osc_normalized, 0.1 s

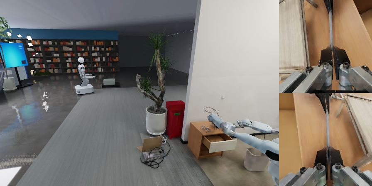R 698 -1 389, 41 73 -55, 91 -29 29, 3. L 715 71 409, 19 -60 -78, -83 33 -46, 3. Camera -629 1500 1481, 93 -20 -32, -22 -98 0

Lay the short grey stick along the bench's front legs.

[0.008, -0.003, -0.026, -0.006, 0.001, -0.002, 1.00, 0.008, -0.001, -0.029, -0.005, 0.002, -0.003, 1.00]
